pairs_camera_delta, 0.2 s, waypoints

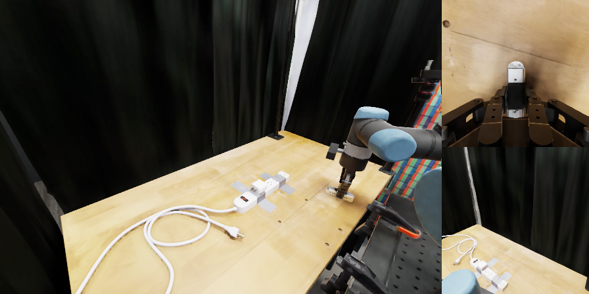R 437 160 681, -3 89 45, 58 -35 74, 22. Camera 465, 3 -89 -45

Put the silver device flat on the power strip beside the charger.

position x=+0 y=-16 z=-7 rotation rx=+0.2 ry=+0.1 rz=+0.0 grip=-22
